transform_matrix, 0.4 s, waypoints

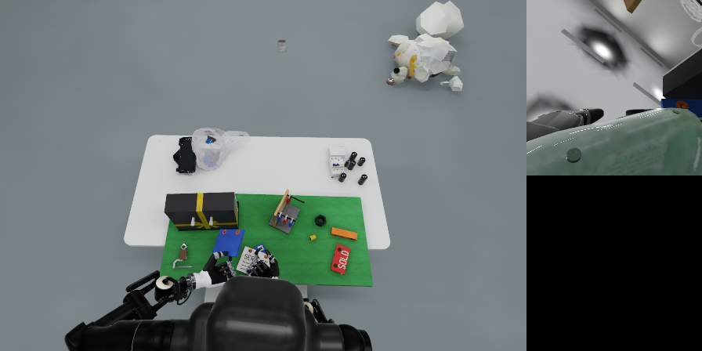R 290 -16 227, 92 1 38, 22 79 -56, 24, tips -56 114 185, -63 164 203, -63 120 151, -83 124 141, -103 129 132. L 280 111 202, 90 -41 14, -14 -58 -81, 7, tips 36 121 187, 38 166 197, 43 126 146, 64 131 139, 85 135 132. Camera 34 -18 1286, 47 1 -88, 4 -100 1
right matrix: 0.311 0.225 0.924 0.290 -0.608 0.794 0.011 -0.016 -0.731 -0.565 0.383 0.227; gripper: 0.024; thumb: -0.056 0.114 0.185; index: -0.063 0.164 0.203; middle: -0.063 0.120 0.151; ring: -0.083 0.124 0.141; little: -0.103 0.129 0.132
left matrix: -0.416 -0.138 0.899 0.280 -0.705 -0.575 -0.415 0.111 0.574 -0.806 0.142 0.202; gripper: 0.007; thumb: 0.036 0.121 0.187; index: 0.038 0.166 0.197; middle: 0.043 0.126 0.146; ring: 0.064 0.131 0.139; little: 0.085 0.135 0.132

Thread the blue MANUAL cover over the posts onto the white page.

right matrix: 0.311 0.224 0.924 0.290 -0.608 0.794 0.013 -0.016 -0.730 -0.566 0.383 0.227; gripper: 0.030; thumb: -0.056 0.115 0.185; index: -0.063 0.163 0.203
left matrix: -0.266 -0.233 0.936 0.325 -0.334 -0.888 -0.316 0.058 0.904 -0.396 0.159 0.290; gripper: 0.000; thumb: 0.036 0.120 0.187; index: 0.038 0.167 0.197
